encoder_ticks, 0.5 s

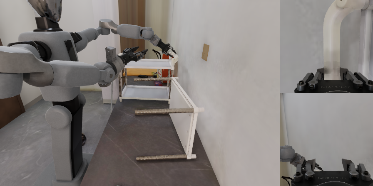R joints -150 -31 99 126 90 29 7, 475 23 516, 56 79 24, 83 -54 -15, 58. L joints 122 26 -75 -75 -15 10 30, 733 505 390, 81 6 -59, -59 3 -81, 32. Camera 514 -856 646, -5 91 -41, 100 6 0
336,1699,3173,3480,3068,2372,2124,58,3434,2347,1196,1192,1882,2164,2393,32

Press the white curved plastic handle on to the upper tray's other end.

336,1699,3173,3480,3068,2372,2124,58,3447,2345,1198,1189,1881,2164,2383,0
